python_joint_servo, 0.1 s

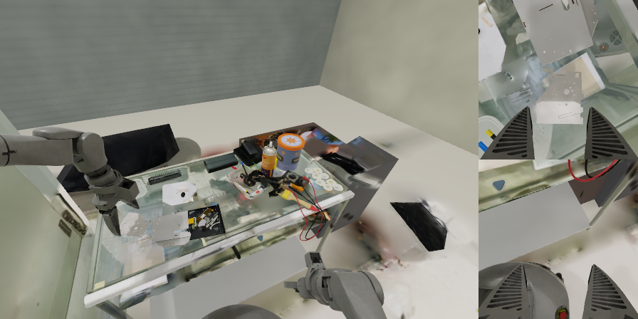R joints -75 0 0 -113 0 -69 0, 331 -226 -191, 33 0 -95, 0 -100 0, 119. L joints -42 74 121 -92 -5 8 -61, 467 435 28, 0 0 -100, -99 15 0, 104. Base. Camera 52 24 655, 78 0 -63, 0 -100 1
right.servo_j([-1.302, 0.007, -0.005, -1.965, -0.003, -1.203, -0.004])
right.gripper.move(0.119)
left.servo_j([-0.735, 1.284, 2.115, -1.603, -0.080, 0.147, -1.056])
left.gripper.move(0.104)
base.move(0.000, 0.000, 0.000)

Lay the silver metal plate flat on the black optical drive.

left.servo_j([-0.729, 1.280, 2.117, -1.600, -0.080, 0.144, -1.046])
left.gripper.move(0.106)
